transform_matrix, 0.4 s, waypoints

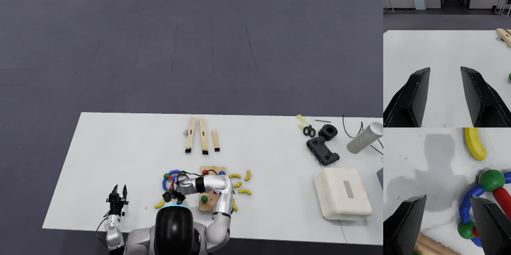R 203 25 70, -13 20 -97, 89 46 -2, 45. L 244 276 136, 99 -1 -17, 0 -100 1, 33. Camera -103 -45 1184, 54 -1 -84, -1 -100 0
right matrix: -0.447 0.885 -0.130 0.203 0.864 0.465 0.195 0.025 0.233 -0.025 -0.972 0.070; gripper: 0.045
left matrix: 0.169 -0.005 0.986 0.244 0.006 -1.000 -0.006 0.276 0.986 0.007 -0.169 0.136; gripper: 0.033

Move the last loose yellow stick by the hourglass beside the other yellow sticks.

right matrix: -0.510 0.839 -0.191 0.196 0.787 0.545 0.289 0.099 0.346 -0.003 -0.938 0.044; gripper: 0.046
left matrix: 0.170 -0.004 0.986 0.244 0.007 -1.000 -0.005 0.277 0.985 0.008 -0.170 0.136
